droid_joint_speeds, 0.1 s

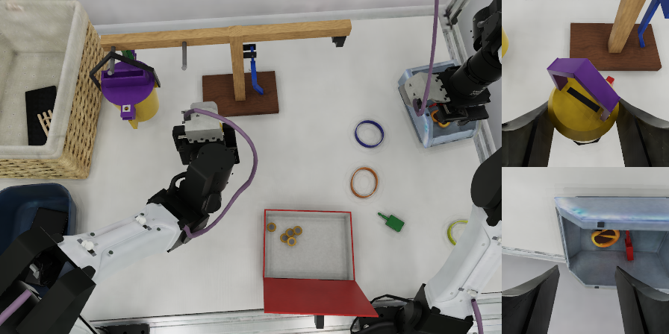R joints -17 129 119 -84 -5 -114, 415 -445 113, -4 9 -100, 99 16 -3, 57. L joints -45 103 49 30 -41 -20, 389 64 114, 95 -2 -32, -1 -100 5, 58. Camera 68 -4 811, 33 -1 -94, -7 -100 -1

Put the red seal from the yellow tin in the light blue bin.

[0.11, -0.27, -0.39, -0.01, -0.37, 0.20, 0.29, 0.00, -0.40, -0.16, -0.37, 0.39, -0.24, 0.80]
